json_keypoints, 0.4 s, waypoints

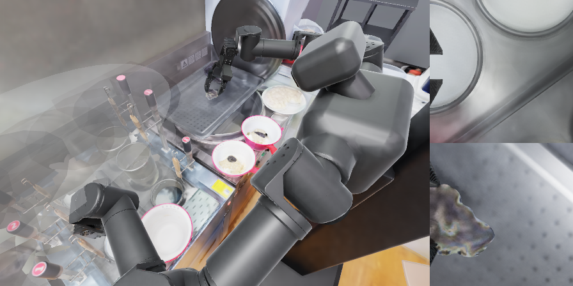R 565 -224 324, 25 16 -95, 73 62 30, 56. L 431 487 203, 11 -8 -99, -61 -80 0, 26. Camera 35 453 951, 38 -51 -77, -80 -60 0
{"right": {"points": [535.0, -244.2, 438.3, 537.0, -248.2, 312.5, 592.6, -200.7, 335.1]}, "left": {"points": [417.3, 496.9, 321.9, 416.7, 468.6, 203.0, 444.4, 505.0, 203.0]}}

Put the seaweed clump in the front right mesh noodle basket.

{"right": {"points": [466.4, -205.3, 432.5, 515.9, -176.0, 320.8, 563.6, -151.9, 373.3]}, "left": {"points": [437.1, 428.2, 394.0, 446.4, 374.7, 285.0, 477.1, 403.0, 281.8]}}
